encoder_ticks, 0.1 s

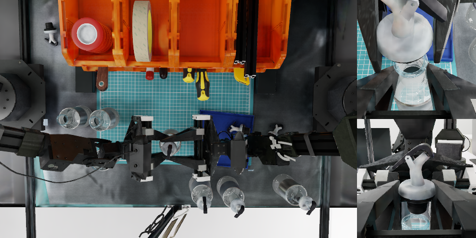R joints 21 25 40 20 -78 -8, -113 23 188, -2 98 21, 100 2 0, 31. L joints -23 6 41 123 22 -137, -116 22 125, 0 -84 -54, -100 1 -1, 26. Camera -1 4 866, -7 0 -100, 1 -100 0
2285,2331,2501,2281,1159,1952,31,1790,2116,2512,3446,2301,488,26

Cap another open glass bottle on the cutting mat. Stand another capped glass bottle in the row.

2285,2339,2501,2276,1157,1950,20,1790,2116,2512,3446,2301,488,13
